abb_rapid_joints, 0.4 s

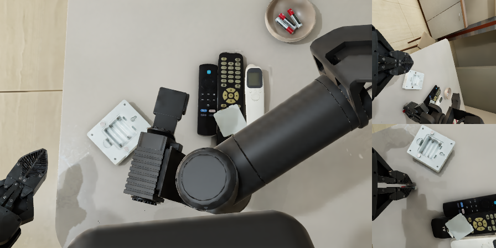R joints -75 -16 118 -128 -158 -45 -71, 195 24 20, -1 -1 -100, -24 -97 1, 9. L joints 80 30 18 -146 14 1 -7, 225 224 126, 80 -36 -47, -45 -89 -9, 0. Camera 147 5 869, 18 -3 -98, -1 -100 2
T_ROB_R: MoveAbsJ [-75.4,-15.6,118.3,-128.0,-157.9,-44.6,-70.7], vmax, fine, tool0;
T_ROB_R: g_MoveTo 9.3;
T_ROB_L: MoveAbsJ [79.7,30.2,17.9,-146.0,13.5,1.2,-6.7], vmax, fine, tool0;
T_ROB_L: g_MoveTo 0.0;

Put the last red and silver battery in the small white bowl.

T_ROB_R: MoveAbsJ [-83.0,-25.7,112.4,-133.2,-162.4,-36.8,-73.7], vmax, fine, tool0;
T_ROB_R: g_MoveTo 0.0;
